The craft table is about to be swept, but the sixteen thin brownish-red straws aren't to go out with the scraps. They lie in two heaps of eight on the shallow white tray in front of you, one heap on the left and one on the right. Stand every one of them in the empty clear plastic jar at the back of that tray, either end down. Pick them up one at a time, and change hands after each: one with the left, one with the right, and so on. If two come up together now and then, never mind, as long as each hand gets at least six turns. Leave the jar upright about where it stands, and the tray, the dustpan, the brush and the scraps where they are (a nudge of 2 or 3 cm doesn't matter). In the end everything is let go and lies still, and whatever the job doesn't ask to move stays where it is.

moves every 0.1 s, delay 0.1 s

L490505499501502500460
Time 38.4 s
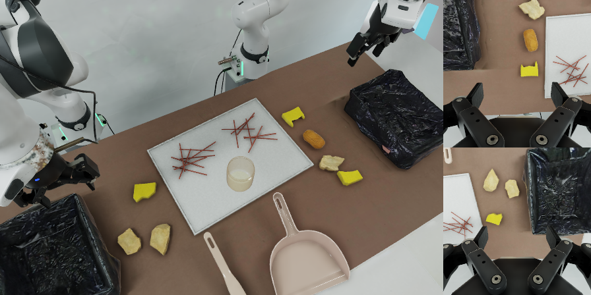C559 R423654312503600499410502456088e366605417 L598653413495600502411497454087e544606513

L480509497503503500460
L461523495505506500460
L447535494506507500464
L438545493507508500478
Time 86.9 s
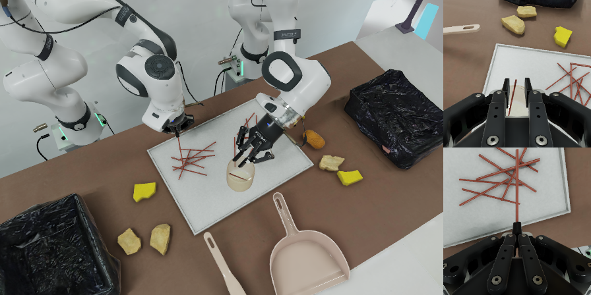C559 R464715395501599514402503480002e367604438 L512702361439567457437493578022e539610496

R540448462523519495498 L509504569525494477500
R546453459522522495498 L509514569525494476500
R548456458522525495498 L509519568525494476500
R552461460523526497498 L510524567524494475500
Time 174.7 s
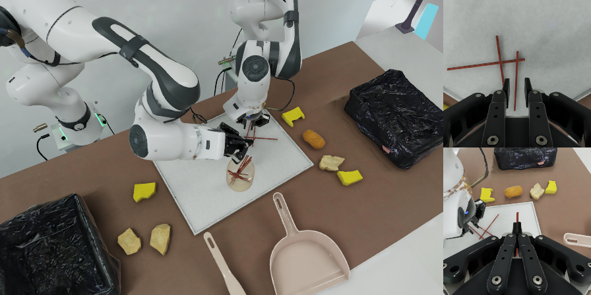C559 R524687369574556537543503410002e385610413 L526731412504598517402500522022e536607505

R510479506500498493499 L500507507500504500500
R507480505500498493499 L500504506500504500500
R506481505500498494499 L500503506500504500500
R506482505501498494499 L500503506500504500500
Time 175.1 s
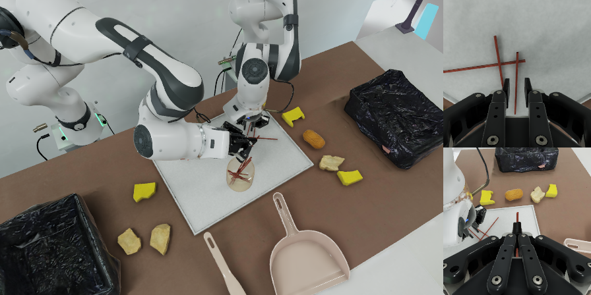C559 R525686369575555537544502410002e386611412 L525732412504598517403500523022e536607504

R504484505501499495499 L501503506500503500500
R501489504501499497499 L502502505
R499494503 L502500504
R497496502 L503498502
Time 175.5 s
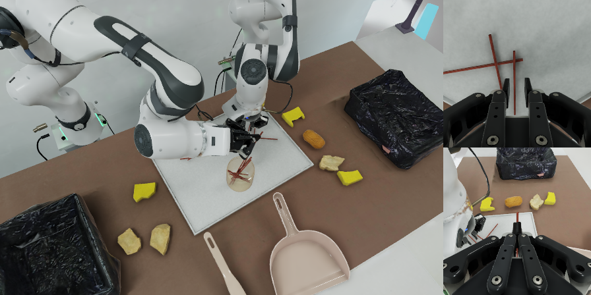C559 R527682370577552538544500410002e386611412 L525734413504598517403499525022e536607504

R497498501 L502497501
R496498500 L502497501
R497499500 L501497501
R497500500 L500497501
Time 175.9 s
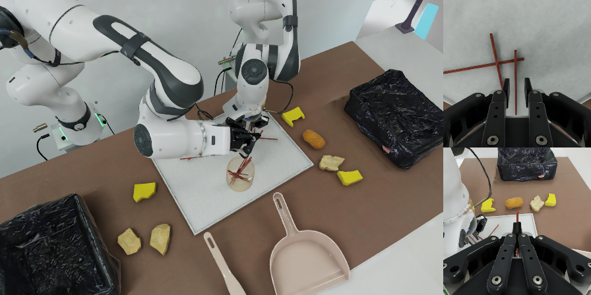C559 R527681370577551538545500411002e386611412 L526734413504598517403499526022e536607504

R497501501 L500498501
R498502501
R498502501
R498502501
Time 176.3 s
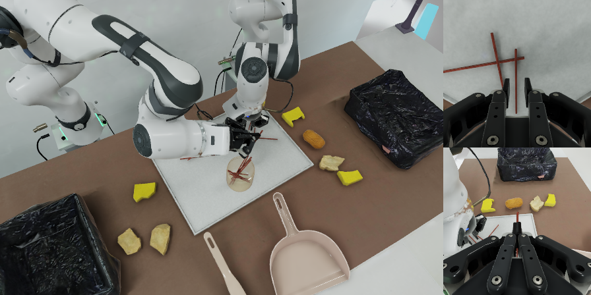C559 R527681370577551539545500411002e386611412 L526733413504598517403500526022e536607505

R498502501
R498501501
hold
hold
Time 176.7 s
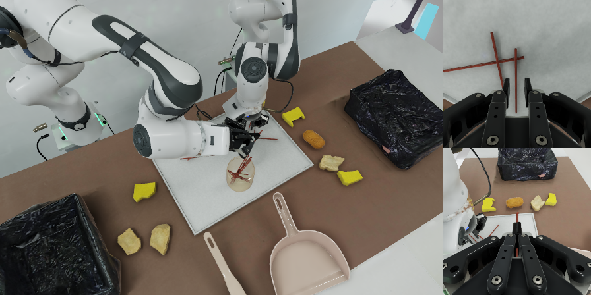C559 R526682371577551539545501411002e386611412 L526733413504598517403500526022e536607505

hold
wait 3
R500508498 L499505499
R498516498 L499510499
R497527497 L499513499
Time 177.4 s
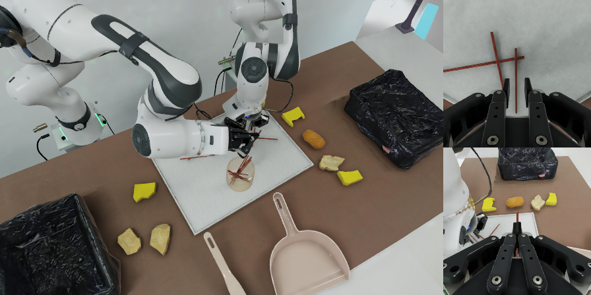C559 R526682371576552539545501411002e385610412 L526733413504598517403500526022e536607505

R497535496 L499516498
R497540494 L498517496
R498543493 L498516495
R500542492 L498515495
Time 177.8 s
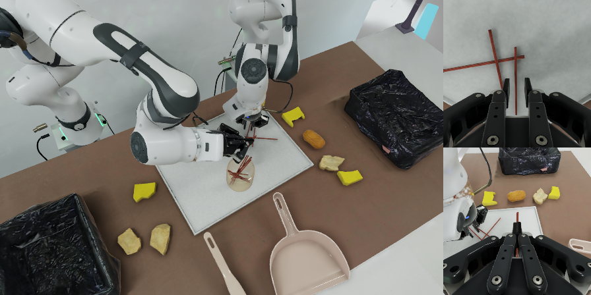C559 R523690371576552539545501411002e386611412 L526735414505598517403500526022e536607505

R501538493 L498513495
R503529494 L498511495
R504524494 L498509494
R505521495 L498509494
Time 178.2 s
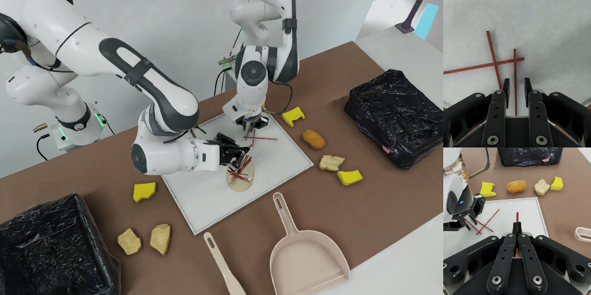C559 R521700370576552539545502411002e388612409 L526737414504598517404500526022e536608504

R505519495 L498509494
R505516495 L498508495
R505515495 L498506496
R505515495 L498503497
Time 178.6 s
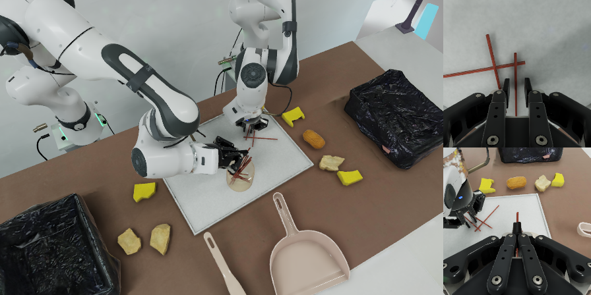C559 R520704370576552539545502411002e389613408 L526739414504598517403500526022e536608502

R505515495 L499500497
R505515495 L499500497
R506514495 L499501498
R506511495 L499501499
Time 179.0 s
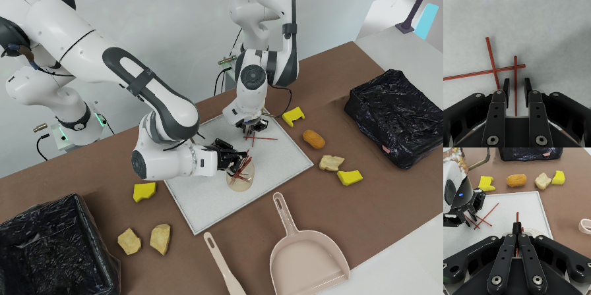C559 R519706369576552539545502411002e389613408 L526740413504598517403500525022e537608501

R507509495 L499502500
R507508496 L499502500
R507507496 L499502500
R507507496 L499502500
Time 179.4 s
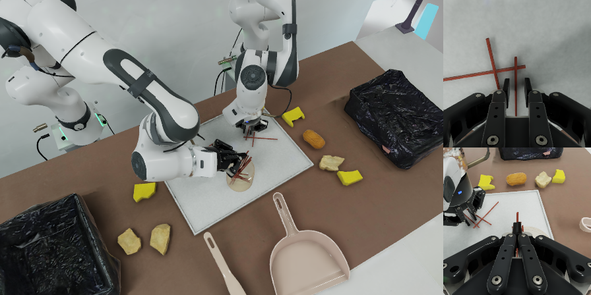C559 R519707369576552539545502411002e390614407 L526740413504598517403500525022e537608501

R507506496 L499502500
R506504496 L499502500
R506501496 L499502500
R505498497 L499502500
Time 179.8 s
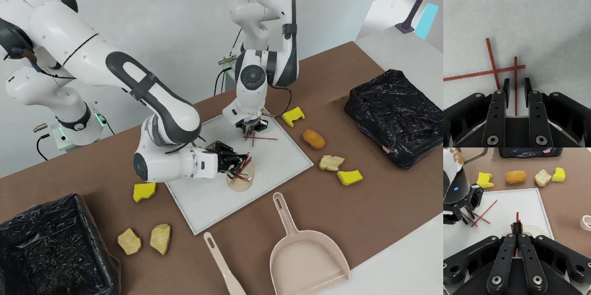C559 R520710369576552538545501410002e391614407 L526740413504598517403500525022e537608501

R504498498 L499502500
R502498499 L499502500
hold
hold
